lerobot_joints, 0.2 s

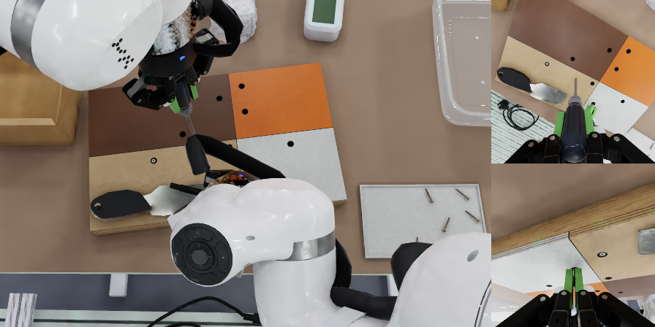R joints 49 9 5 -126 -50 137 -72, 414 16 60, 52 -14 -84, 25 97 0, 5. L joints -20 0 -12 -105 1 105 -72, 474 112 240, 0 0 -100, 65 -76 0, 27. Camera 153 0 856, 34 3 -94, 1 -100 -3
{"right_j1.pos": 48.8, "right_j2.pos": 8.8, "right_j3.pos": 5.1, "right_j4.pos": -126.2, "right_j5.pos": -50.1, "right_j6.pos": 137.5, "right_j7.pos": -71.9, "right_grip.pos": 6, "left_j1.pos": -19.9, "left_j2.pos": -0.4, "left_j3.pos": -12.2, "left_j4.pos": -105.2, "left_j5.pos": 1.1, "left_j6.pos": 105.0, "left_j7.pos": -71.6, "left_grip.pos": 31}

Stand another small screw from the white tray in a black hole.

{"right_j1.pos": 48.9, "right_j2.pos": 9.3, "right_j3.pos": 4.9, "right_j4.pos": -126.5, "right_j5.pos": -51.2, "right_j6.pos": 138.2, "right_j7.pos": -70.8, "right_grip.pos": 0, "left_j1.pos": -19.9, "left_j2.pos": -0.1, "left_j3.pos": -12.3, "left_j4.pos": -104.8, "left_j5.pos": 1.1, "left_j6.pos": 104.6, "left_j7.pos": -93.3, "left_grip.pos": 0}
